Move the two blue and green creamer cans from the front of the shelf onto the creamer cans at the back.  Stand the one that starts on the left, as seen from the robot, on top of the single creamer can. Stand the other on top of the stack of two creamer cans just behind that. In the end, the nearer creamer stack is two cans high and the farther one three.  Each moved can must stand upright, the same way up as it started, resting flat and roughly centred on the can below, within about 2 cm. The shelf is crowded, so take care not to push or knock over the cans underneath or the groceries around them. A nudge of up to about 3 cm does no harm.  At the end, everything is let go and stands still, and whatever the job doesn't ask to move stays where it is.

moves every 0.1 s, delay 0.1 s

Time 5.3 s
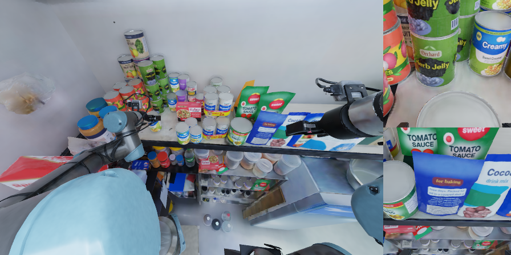C547 R586586317507588547599498490087 L435626391509565576599499489087

L500501504501500501460
L500500502501500501460
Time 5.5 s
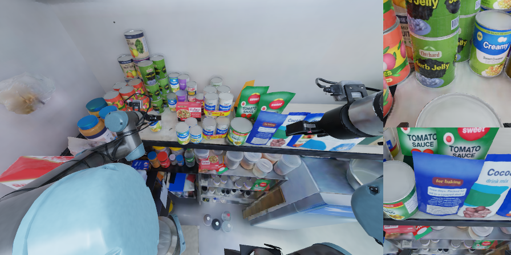C547 R586586317507588547599498490087 L435626392509565576599499489087

hold
L500500501500500500460
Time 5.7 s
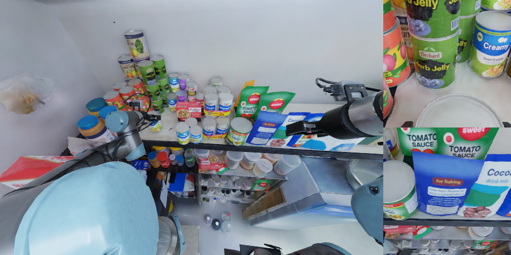C547 R586586317507588547599498490087 L435626392509564576599500489077

L500500501500500500460
L500500500500500500460
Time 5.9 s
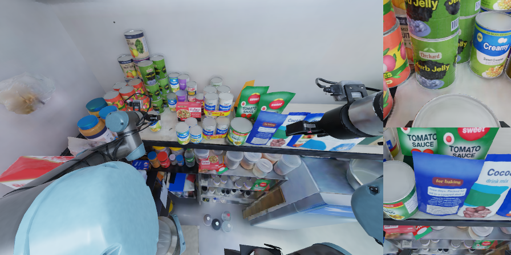C547 R586586317507588547599498490087 L435626392509564576599500489074

L500491500500500500460
L500481500
